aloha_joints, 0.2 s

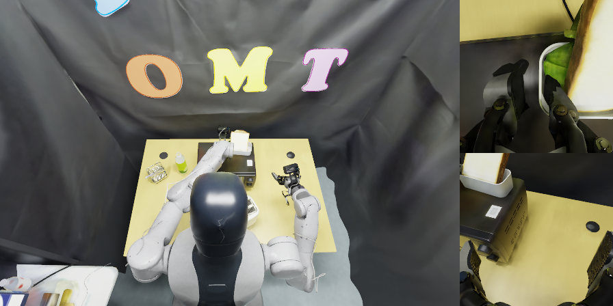R joints -94 -64 119 -128 -45 -18 50, 453 -341 332, 93 26 -27, 28 -96 1, 121. L joints 10 -106 -37 -29 46 31 -54, 666 -43 235, 61 -5 -79, -10 -100 -1, 15. Camera -131 -19 1418, 53 -4 -84, -3 -100 3
[0.167, -1.849, -0.652, -0.508, 0.795, 0.548, -0.939, 0.13, -1.643, -1.123, 2.069, -2.235, -0.787, -0.320, 0.870, 1.00]

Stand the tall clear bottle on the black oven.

[0.178, -1.814, -0.639, -0.600, 0.806, 0.582, -0.993, 0.13, -1.643, -1.123, 2.069, -2.235, -0.787, -0.320, 0.870, 1.00]
